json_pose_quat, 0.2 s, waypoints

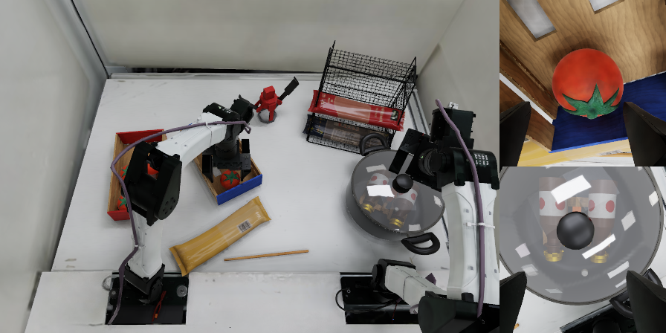R 224 -356 239, 50 -28 -82, -47 -88 1, 87. L 313 107 62, 7 4 -100, 4 -100 -3, 82. Camera -155 46 951, 49 -1 -87, 0 -100 1
{"right": {"position": [0.224, -0.356, 0.239], "rotation": [0.077, 0.925, -0.232, 0.292], "gripper": 0.087}, "left": {"position": [0.313, 0.107, 0.062], "rotation": [0.017, -0.999, -0.020, -0.037], "gripper": 0.082}}

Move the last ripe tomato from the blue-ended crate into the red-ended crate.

{"right": {"position": [0.224, -0.356, 0.238]}, "left": {"position": [0.319, 0.099, 0.040], "rotation": [0.001, -0.999, -0.017, -0.044]}}
